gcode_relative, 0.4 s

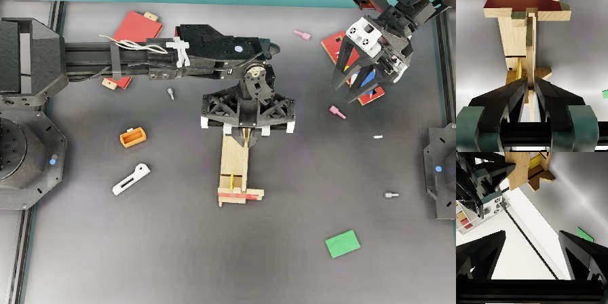R 108 -167 178, -59 63 -50, 3 -60 -80, 60. L 30 -3 114, -26 1 -97, -3 -100 0, 6. Camera -173 14 812, 25 2 -97, 3 -100 -1

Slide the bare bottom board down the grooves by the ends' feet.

T1 G91 G1 X0.0 Y0.0 Z0.0 A0.0 B0.0 C0.0 S60.6
T2 G91 G1 X0.0 Y-0.7 Z-1.0 A0.3 B-0.7 C-0.1 S0.0
